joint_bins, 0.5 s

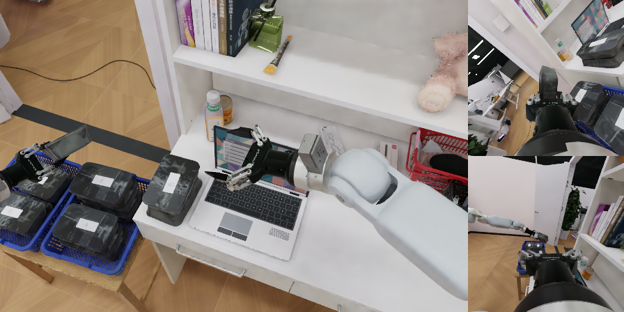R joints 20 47 -63 100 71 -9 -26, 502 102 380, 18 93 -32, 98 -15 12, 102. L joints 91 -30 -49 -73 -13 -23 28, 537 581 156, 90 -25 -35, -43 -61 -67, 46. Camera 87 -55 1003, 55 16 -82, 27 -96 0

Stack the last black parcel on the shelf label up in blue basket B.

125 120 128 137 129 115 133 255 127 131 143 141 184 133 89 3
